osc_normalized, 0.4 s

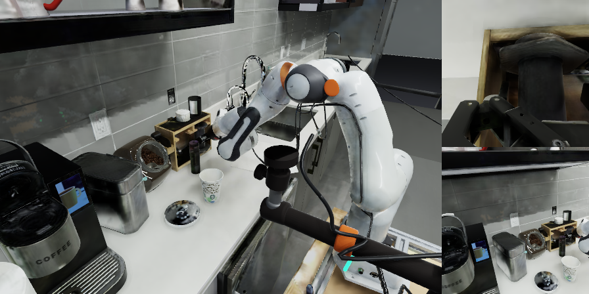R 753 -95 250, 76 -9 -64, 11 99 -1, 80. Camera -2 724 851, 53 -69 -50, -79 -61 0

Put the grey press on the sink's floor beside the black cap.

[0.029, -0.005, 0.000, 0.000, 0.000, 0.000, -0.82]
